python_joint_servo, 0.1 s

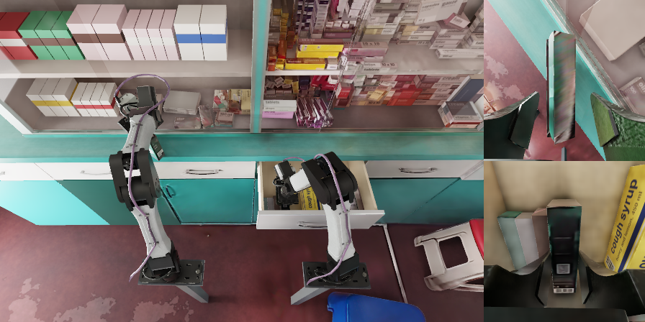R joints 24 125 52 -1 6 22, 310 -138 82, 30 1 -95, 3 -100 -1, 36. L joints 10 117 99 -35 -31 -35, 485 425 344, 42 59 -69, 82 -57 1, 74. Camera -165 26 1185, 53 2 -85, 2 -100 -1
right.servo_j([0.418, 2.185, 0.909, -0.011, 0.109, 0.379])
right.gripper.move(0.036)
left.servo_j([0.171, 2.038, 1.722, -0.619, -0.536, -0.614])
left.gripper.move(0.074)

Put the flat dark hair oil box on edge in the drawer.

right.servo_j([0.419, 2.186, 0.896, 0.012, 0.108, 0.385])
right.gripper.move(0.029)
left.servo_j([0.173, 2.045, 1.715, -0.632, -0.531, -0.615])
